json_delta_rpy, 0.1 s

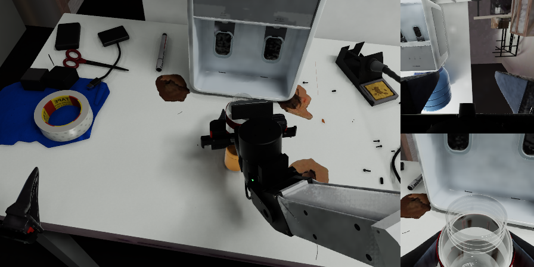R 497 -3 79, 91 28 -30, 30 -95 0, 61. L 244 303 200, 100 -3 0, 3 100 6, 88. Camera 70 -3 611, 56 11 -82, 19 -98 0

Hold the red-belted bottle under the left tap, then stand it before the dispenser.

{"right": {"position": {"x": 1.1, "y": 1.5, "z": 7.7}, "rotation": {"roll": 0.0, "pitch": 0.3, "yaw": 0.3}, "grip": 0.22}}
